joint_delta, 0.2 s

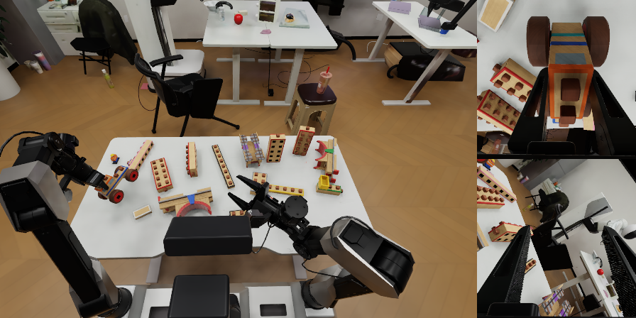R joints 42 88 -17 -77 10 -56, 246 -67 257, 59 80 13, 37 -41 83, 61. L joints 20 119 -109 78 -12 -138, 337 410 138, 6 -16 -99, 39 91 -13, 31. Camera -86 -54 804, 62 -4 -78, -4 -100 1

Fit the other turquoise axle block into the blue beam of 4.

R500500500500500500499 L522527491480553484469
